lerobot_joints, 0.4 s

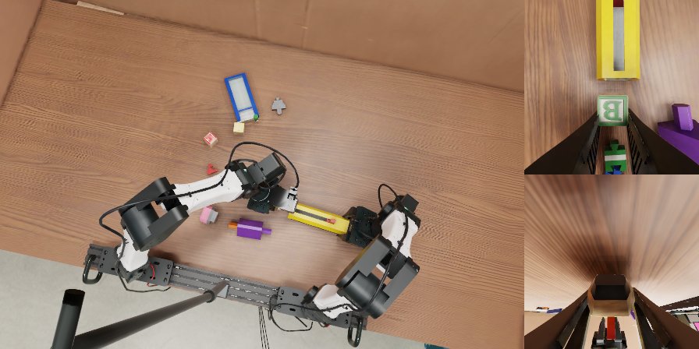R joints -29 103 50 -53 -27 64, 230 -292 23, 4 49 -87, -99 10 1, 50. L joints -45 116 71 -29 18 47, 257 -88 25, -5 -42 -91, -99 10 0, 29. Camera 55 -100 1172, 23 5 -97, 21 -98 0
{"right_j1.pos": -28.6, "right_j2.pos": 103.2, "right_j3.pos": 50.4, "right_j4.pos": -53.0, "right_j5.pos": -26.7, "right_j6.pos": 63.6, "right_grip.pos": 51, "left_j1.pos": -45.3, "left_j2.pos": 116.2, "left_j3.pos": 71.3, "left_j4.pos": -28.7, "left_j5.pos": 18.3, "left_j6.pos": 47.5, "left_grip.pos": 30}

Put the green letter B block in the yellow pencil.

{"right_j1.pos": -28.6, "right_j2.pos": 103.2, "right_j3.pos": 50.4, "right_j4.pos": -53.0, "right_j5.pos": -26.7, "right_j6.pos": 63.6, "right_grip.pos": 44, "left_j1.pos": -47.8, "left_j2.pos": 117.4, "left_j3.pos": 72.8, "left_j4.pos": -29.3, "left_j5.pos": 16.5, "left_j6.pos": 45.5, "left_grip.pos": 23}
